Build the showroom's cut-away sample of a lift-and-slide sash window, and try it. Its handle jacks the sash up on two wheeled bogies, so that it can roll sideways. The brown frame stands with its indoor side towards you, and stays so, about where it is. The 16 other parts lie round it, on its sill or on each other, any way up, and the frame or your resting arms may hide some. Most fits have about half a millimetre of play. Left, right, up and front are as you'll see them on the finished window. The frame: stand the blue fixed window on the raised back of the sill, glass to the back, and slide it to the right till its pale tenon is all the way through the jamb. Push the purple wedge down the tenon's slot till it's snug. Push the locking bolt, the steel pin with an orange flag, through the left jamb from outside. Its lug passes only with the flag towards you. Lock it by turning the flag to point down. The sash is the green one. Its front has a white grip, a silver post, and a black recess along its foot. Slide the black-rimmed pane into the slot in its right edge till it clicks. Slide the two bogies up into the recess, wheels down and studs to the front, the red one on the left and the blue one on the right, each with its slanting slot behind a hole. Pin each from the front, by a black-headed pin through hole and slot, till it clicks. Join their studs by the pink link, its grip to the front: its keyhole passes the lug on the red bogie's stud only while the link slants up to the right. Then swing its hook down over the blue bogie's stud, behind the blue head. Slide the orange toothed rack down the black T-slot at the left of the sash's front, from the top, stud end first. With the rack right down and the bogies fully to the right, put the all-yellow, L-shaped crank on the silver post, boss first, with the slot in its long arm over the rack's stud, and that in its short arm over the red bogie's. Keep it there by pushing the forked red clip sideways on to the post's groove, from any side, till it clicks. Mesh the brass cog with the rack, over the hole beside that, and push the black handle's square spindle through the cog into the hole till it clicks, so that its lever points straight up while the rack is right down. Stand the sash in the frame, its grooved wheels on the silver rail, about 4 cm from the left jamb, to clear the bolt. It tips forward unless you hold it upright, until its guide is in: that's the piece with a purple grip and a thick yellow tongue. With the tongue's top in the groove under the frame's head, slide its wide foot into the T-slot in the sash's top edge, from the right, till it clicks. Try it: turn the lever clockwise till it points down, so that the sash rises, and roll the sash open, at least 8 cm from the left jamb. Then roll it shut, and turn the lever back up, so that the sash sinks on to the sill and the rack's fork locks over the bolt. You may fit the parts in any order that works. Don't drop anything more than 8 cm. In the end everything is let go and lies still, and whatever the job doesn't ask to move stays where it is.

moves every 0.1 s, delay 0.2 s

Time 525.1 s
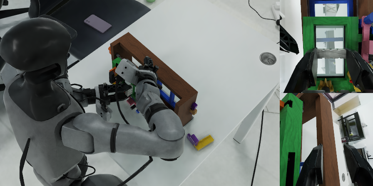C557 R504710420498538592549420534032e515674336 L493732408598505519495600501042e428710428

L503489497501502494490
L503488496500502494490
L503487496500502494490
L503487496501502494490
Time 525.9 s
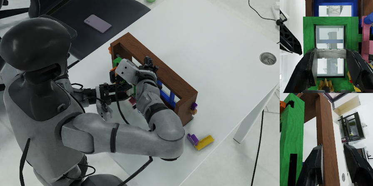C557 R504710420498538592549420534032e515674336 L494731408599500517499600501042e429710428

hold
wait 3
L504501504
L508502507
L507503507
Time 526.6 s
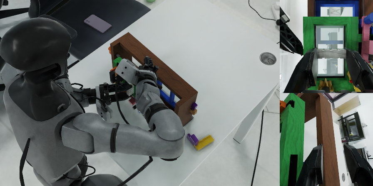C557 R504710420498538592549420534032e515674336 L494730407599499516500600500042e429710428

L506505507
L505505507500499502490
L506505508
L506504508
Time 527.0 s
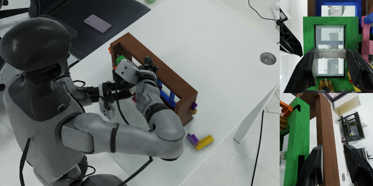C557 R504710420498538592549420534032e515674336 L497730409599498516502600501042e429709429

L506505508
L506504508500498501490
L505504507
L503503505
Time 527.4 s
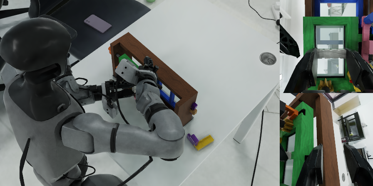C557 R504710420498538592549420534032e515674336 L499730411599498516502600501042e430708429

L502503502
L501502501
L501502502
L501502502
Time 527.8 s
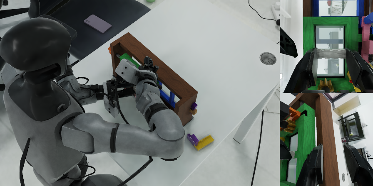C557 R504710420498538592549420534032e515674336 L500731412599498517501600501042e430708429

L501502501
L500502502
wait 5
L502500501
L503500503
L504501504
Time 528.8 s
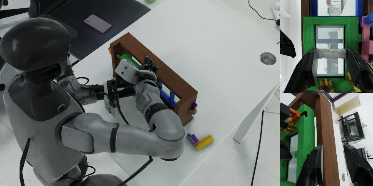C557 R504710420498538592549420534032e515674336 L500731412598499518501600501042e430708429

L504501504
L504502504
L504501504
L503501503
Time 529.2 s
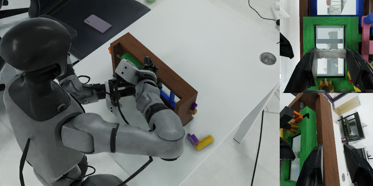C557 R504710420498538592549420534032e515674336 L501732413598499518500600501042e431708429

hold
hold
hold
hold
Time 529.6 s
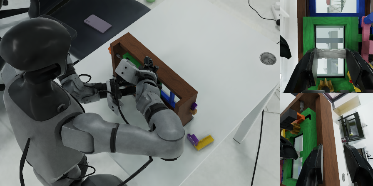C557 R504710420498538592549420534032e515674336 L502732414598499518500600501042e431707430

hold
L501500501
L502500502
L503500502
L503500503
L503500503
L503500503
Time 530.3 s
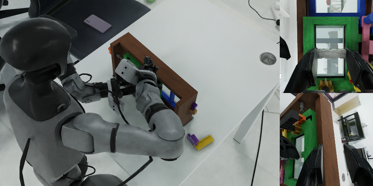C557 R504710420498538592549420534032e515674336 L503732415598499518501600501042e431707430

L503500504
L503500504
L504500504
L504500504
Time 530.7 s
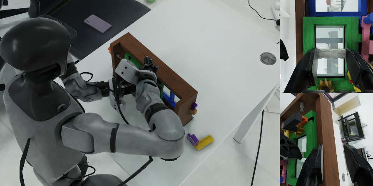C557 R504710420498538592549420534032e515674336 L504732416598499518501600501042e432707430

L503500504
L503499503
L502499502
L501500502
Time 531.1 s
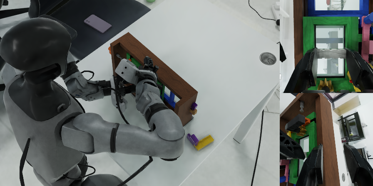C557 R504710420498538592549420534032e515674336 L505732417598499518500600501042e432706430

hold
hold
hold
hold
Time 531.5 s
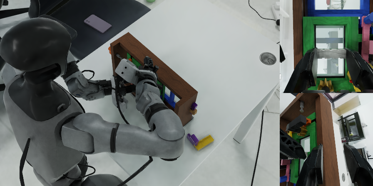C557 R504710420498538592549420534032e515674336 L506732417598499518500600501042e432706430

L500501500
L500503500
L500504501
L500504501
L500504500
L500504500
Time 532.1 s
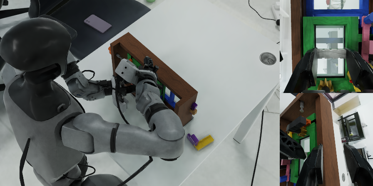C557 R504710420498538592549420534032e515674336 L506733418598500518500600501042e432706430

L499504500
L499504500
L499503500
L499503501
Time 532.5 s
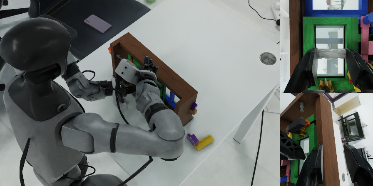C557 R504710420498538592549420534032e515674336 L506733417598499517501600500042e433707429

L498503501
L498503501
L499503501
L499502501
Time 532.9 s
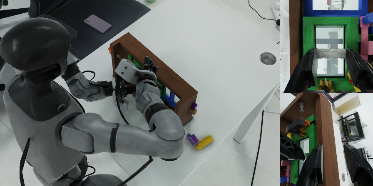C557 R504710420498538592549420534032e515674336 L506733417598498517501600500042e433707429

L499502501
L499502501
L499502501
L499502501
L499502501
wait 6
R500498495
R500497492
R499497492
R498498493499499500517
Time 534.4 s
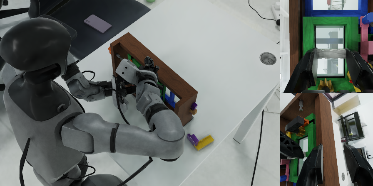C557 R505710419499538592549420534032e515673336 L506733417598498517502600501042e432707429

R499498493499499500517
R499498493500499500509
R498498494
R499499494
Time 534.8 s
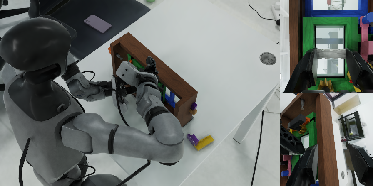C557 R505709417499539592549420534048e514672333 L506733417598498517502600501042e432707429

R499499494
R499499495
R499500496
R499501498
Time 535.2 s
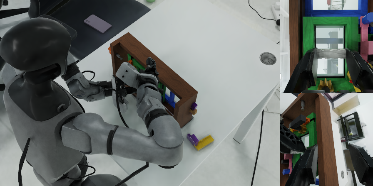C557 R505708415499538593549420534048e514671331 L506733417598498517502600501042e432707429

R499501498
R499502499
hold
hold
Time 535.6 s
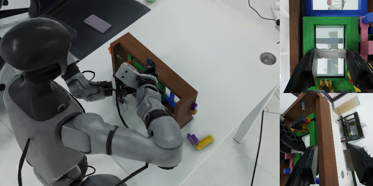C557 R505707415498538592549420534048e514671330 L506733417598498517502600501042e432707429

R502500500500501501500e500500500
R509497503501505501500e500501500
R520493506504510502500e501503501
R532487509507516503500e501505501
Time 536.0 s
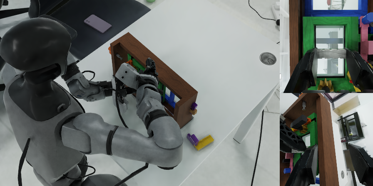C557 R505708415498538592549420534048e514671330 L506733417598498517502600501042e432707429

R542482510510521504500e501507502
R551478508511526505500e501508502
R559476504513530505500e501509502
R565476497513533506500e501511501
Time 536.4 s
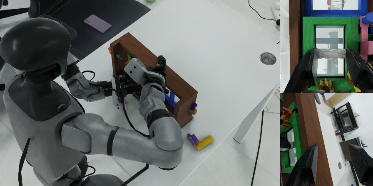C557 R515705416515531594557420518048e514673330 L506733417598498517502600501042e432707429

R570478488513536508500e501512500
R572481477512539509500e500513499
R571486467512541511500e500513499
R566493458510541512500e499514498
